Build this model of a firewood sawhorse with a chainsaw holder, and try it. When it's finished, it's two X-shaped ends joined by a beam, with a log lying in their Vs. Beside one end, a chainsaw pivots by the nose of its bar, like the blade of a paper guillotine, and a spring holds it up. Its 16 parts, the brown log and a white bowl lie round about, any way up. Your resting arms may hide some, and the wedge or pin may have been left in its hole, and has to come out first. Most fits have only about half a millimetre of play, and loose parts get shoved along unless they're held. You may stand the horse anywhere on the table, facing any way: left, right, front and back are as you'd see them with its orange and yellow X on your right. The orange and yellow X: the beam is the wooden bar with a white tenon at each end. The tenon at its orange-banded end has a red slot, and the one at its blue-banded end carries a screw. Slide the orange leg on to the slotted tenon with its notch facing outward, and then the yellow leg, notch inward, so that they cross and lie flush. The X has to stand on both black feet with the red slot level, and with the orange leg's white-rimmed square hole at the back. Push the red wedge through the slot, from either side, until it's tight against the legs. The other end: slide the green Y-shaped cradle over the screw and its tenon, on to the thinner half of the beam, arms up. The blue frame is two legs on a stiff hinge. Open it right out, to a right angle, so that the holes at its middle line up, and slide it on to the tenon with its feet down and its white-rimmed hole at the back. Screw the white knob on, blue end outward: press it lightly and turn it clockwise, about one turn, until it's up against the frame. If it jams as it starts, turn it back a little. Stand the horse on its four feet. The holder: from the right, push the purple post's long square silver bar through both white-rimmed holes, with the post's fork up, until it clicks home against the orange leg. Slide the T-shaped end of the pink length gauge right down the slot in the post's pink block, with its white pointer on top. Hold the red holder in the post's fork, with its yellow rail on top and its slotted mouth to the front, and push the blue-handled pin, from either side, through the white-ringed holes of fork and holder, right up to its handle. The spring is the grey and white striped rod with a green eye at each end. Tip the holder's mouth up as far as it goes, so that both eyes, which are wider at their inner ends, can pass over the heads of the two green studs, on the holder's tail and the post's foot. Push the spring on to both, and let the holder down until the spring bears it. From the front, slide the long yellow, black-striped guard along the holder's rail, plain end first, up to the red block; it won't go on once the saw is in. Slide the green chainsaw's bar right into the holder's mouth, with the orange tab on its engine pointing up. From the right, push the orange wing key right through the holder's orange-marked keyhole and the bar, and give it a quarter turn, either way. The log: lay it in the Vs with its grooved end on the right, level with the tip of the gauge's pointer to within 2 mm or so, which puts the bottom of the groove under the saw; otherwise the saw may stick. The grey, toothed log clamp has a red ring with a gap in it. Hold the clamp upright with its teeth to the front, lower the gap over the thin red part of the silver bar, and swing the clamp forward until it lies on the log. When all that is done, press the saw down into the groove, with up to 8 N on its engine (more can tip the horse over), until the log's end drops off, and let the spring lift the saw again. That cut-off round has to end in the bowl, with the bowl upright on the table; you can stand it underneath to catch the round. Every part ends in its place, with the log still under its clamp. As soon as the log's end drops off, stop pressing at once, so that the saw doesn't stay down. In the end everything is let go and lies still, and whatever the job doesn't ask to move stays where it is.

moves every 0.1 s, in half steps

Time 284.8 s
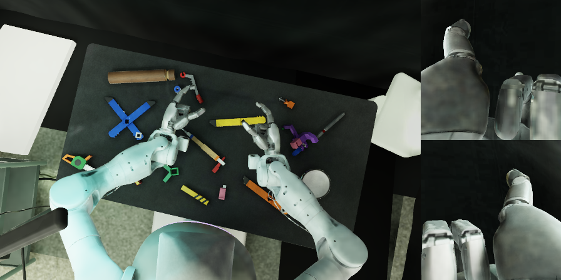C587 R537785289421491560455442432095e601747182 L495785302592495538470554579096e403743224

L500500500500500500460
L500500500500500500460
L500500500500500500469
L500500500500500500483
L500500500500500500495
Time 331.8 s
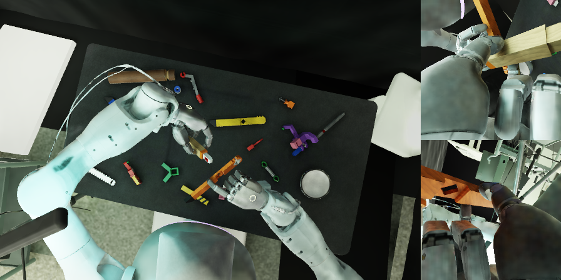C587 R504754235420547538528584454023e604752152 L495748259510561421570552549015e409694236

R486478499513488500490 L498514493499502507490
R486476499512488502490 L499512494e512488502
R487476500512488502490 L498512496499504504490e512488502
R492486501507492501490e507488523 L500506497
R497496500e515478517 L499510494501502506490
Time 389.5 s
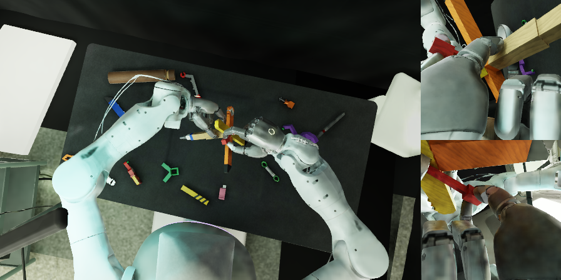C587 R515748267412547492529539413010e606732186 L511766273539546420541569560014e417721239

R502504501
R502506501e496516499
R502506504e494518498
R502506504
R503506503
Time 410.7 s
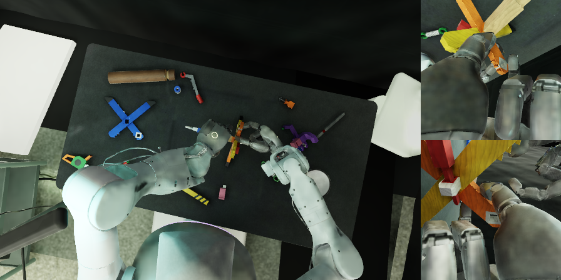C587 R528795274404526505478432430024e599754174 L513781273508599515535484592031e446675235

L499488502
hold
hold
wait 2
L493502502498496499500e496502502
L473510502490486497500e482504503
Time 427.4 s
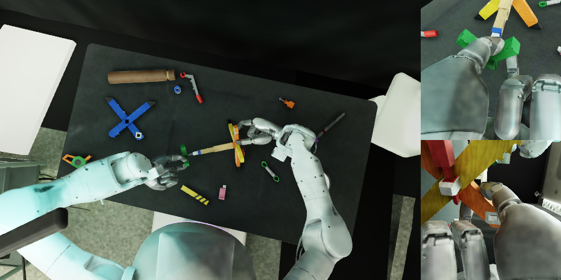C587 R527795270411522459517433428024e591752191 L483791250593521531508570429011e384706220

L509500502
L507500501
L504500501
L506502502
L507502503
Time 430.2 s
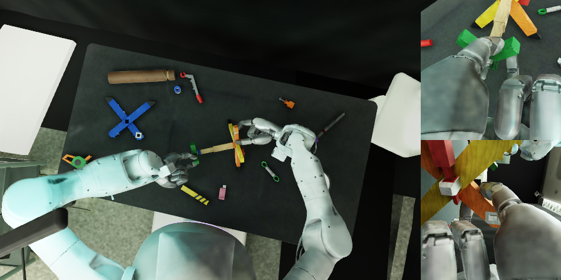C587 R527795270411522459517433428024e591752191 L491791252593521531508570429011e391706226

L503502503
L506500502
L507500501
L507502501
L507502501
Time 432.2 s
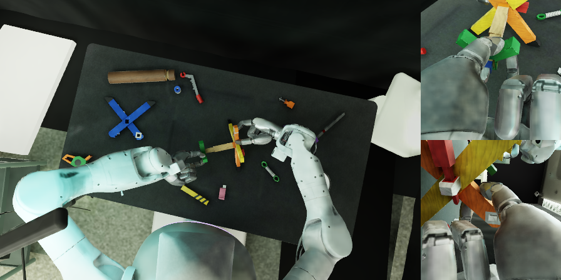C587 R527795270411522459517433428024e591752191 L499792253593521531507570429011e397708231

L507500501
L506500502
L507500503
L509502502
L507502501
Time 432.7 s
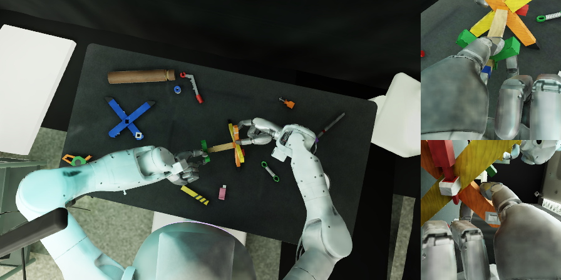C587 R527795270411522459517433428024e591752191 L501792254593521531507570429011e399708232

L507500501
L506500502
hold
hold
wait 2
L500500500502502501520
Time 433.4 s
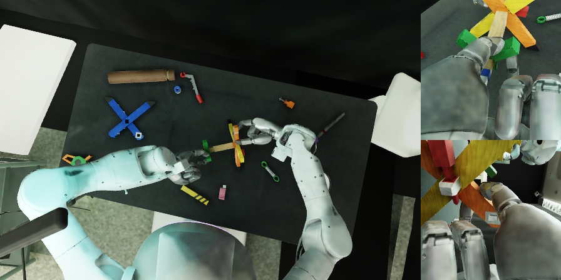C587 R527795270411522459517433428024e591752191 L502792254593521531507570429011e400708233

L500500500502502501520
L500500500500500500511
hold
hold
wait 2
L491498498
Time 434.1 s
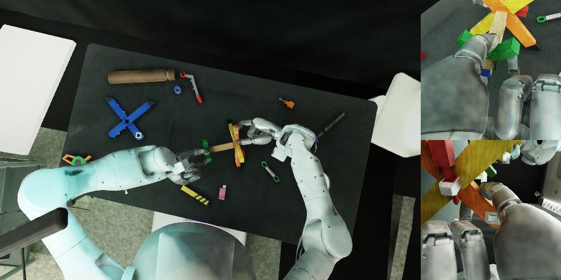C587 R527795270411522459517433428024e591752191 L501792254593522530507570429025e399708232

L483498496
L478498498
L477496497
L480474497500500500515
L481454498500500500515
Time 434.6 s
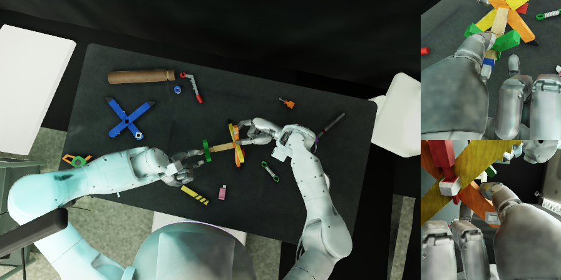C587 R527795270411522459517433428024e591752191 L496788253593522530506570429035e394705229

L487434500500500500507
L496418502
L500450503
L500488500
hold
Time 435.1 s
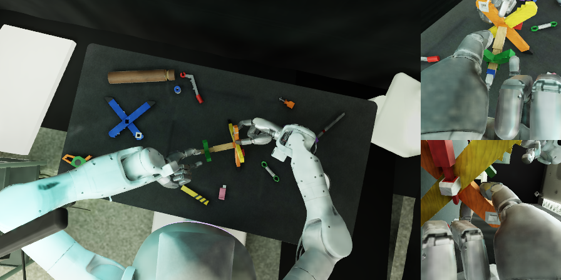C587 R527795270411522459517433428024e591752191 L495776253593522530506570429039e390700225

hold
hold
L500500500506506505500e506492505
L499502502518524522500e523472516
L490500510530542542500e542448524
L476494530540546555500e554432523
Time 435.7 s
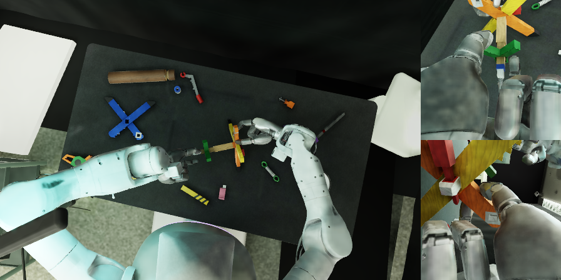C587 R527795270411522459517433428024e591752191 L492777255591540515474579444039e396693227

L464486551545540559500e557426515
L464478558541528551500e551432507
L473480543528514533500e533456501
L489490517510504513500e513482500
hold
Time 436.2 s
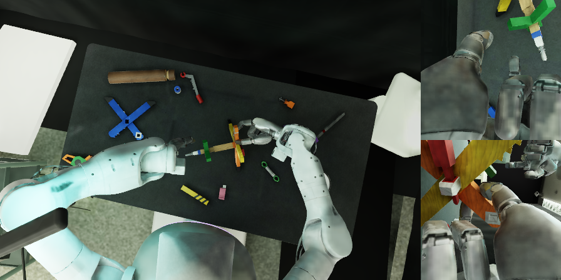C587 R527795270411522459517433428024e591752191 L486773265576564513442576471039e405680229

hold
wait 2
L492512507503502503500e503502503
L470542525512506514500e515504510
L441576542520514526500e532508521
L414600556528522538500e546512526
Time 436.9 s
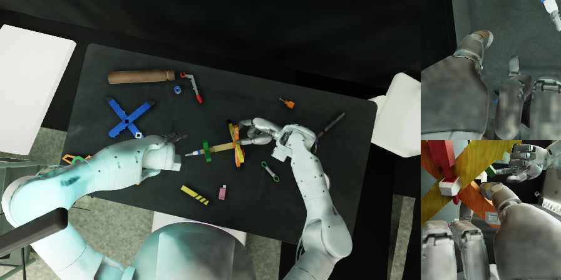C587 R527795270411522459517433428024e591752191 L475785272567573516429568485039e410682232

L392610564534532548500e555518531
L380604563534546550500e562522532
L379590562531558553500e567524528
L390572558529566554500e568530527
L407552549522570549500e565530521
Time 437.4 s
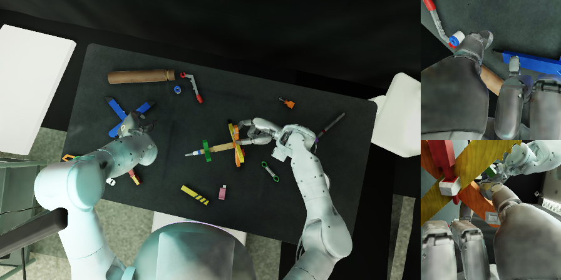C587 R527795270411522459517433428024e591752191 L446808289536592517412528538039e425687239

L427536536513568544500e560528515
L447526527508560537500e551526510
L465516518503546528500e539520506
L482508509500528516500e523512503
L496504502499510504500e509504502
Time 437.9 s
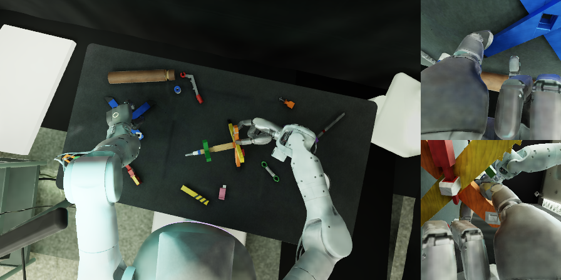C587 R527795270411522459517433428024e591752191 L433814296514598512437500578039e437693242

hold
hold
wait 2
L499504502
L499508502
L500510500
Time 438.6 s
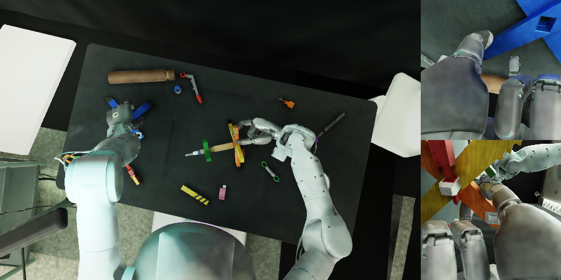C587 R527795270411522459517433428024e591752191 L432815296514598511437500578039e437694242

L499510502
L497508500
L498506499
L500504500
L502506501501500498494
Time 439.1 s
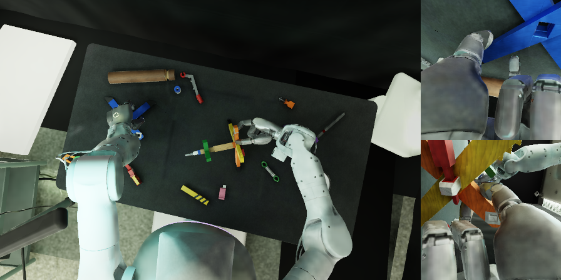C587 R527795270411522459517433428024e591752191 L432817296514598511437500578039e437696242

L502506501501500498494
L500506500
L499508502
L500508500
L500508500
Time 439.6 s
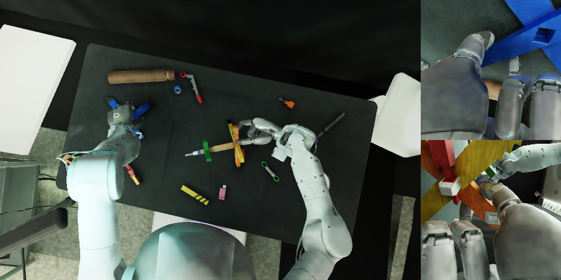C587 R527795270411522459517433428024e591752191 L432819296514598511437500578037e437698243

L500508500
L500504500
L500500500502500501465
L500500500502500501465
L500500500500500500480
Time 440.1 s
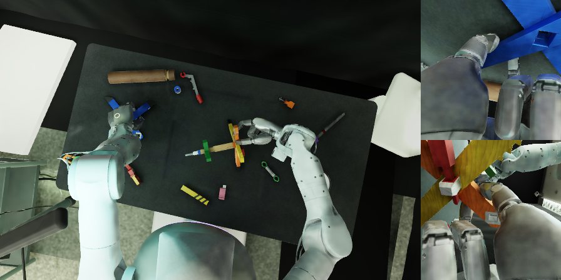C587 R527795270411522459517433428024e591752191 L432820296514598512437500578024e437699243

L500500500500500500480
L500500500500500500480
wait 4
L508466496497490495490
L515430494496482489490
L522438495498476486490
L524464489495470483490
L526474487494470482490
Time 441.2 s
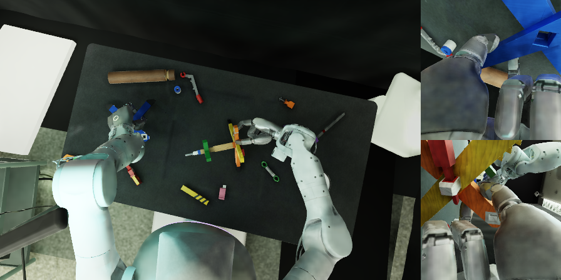C587 R527795270411522459517433428023e591752191 L437808293524597511423511563024e434687240

L527474488494470482490
L526476487494468482490
L526474487495468481490
L526474487494470482490
L526474490495470483490e493480489
